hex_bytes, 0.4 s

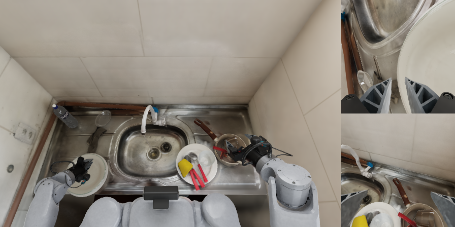R 263 672 254, -25 59 77, 95 0 31, 82. L -423 999 249, 27 69 67, -25 72 -65, 18. Camera 1082, 1 88 48, 100 -1 0

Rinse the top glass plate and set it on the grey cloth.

80080080080080080001E7FEB6F3729178447C0C75
